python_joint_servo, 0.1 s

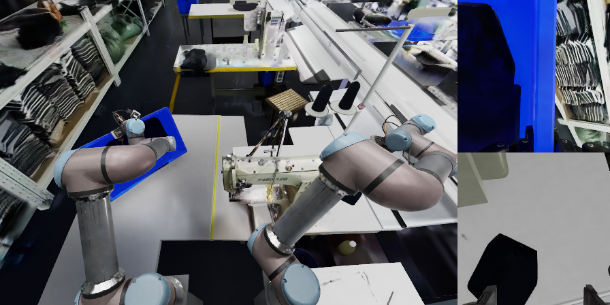R joints 31 -56 75 -103 -76 42, 519 -716 345, 16 20 -97, 97 -20 12, 88. L joints 94 -42 82 -179 -56 68, 827 573 357, 60 59 -54, 41 35 84, 18. Camera -69 -17 1158, 64 -2 -77, -5 -100 -1
right.servo_j([0.536, -0.982, 1.310, -1.806, -1.319, 0.725])
right.gripper.move(0.088)
left.servo_j([1.646, -0.739, 1.426, -3.122, -0.986, 1.189])
left.gripper.move(0.018)

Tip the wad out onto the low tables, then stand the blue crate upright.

right.gripper.move(0.087)
left.servo_j([1.655, -0.648, 1.469, -3.535, -1.039, 1.395])
left.gripper.move(0.000)
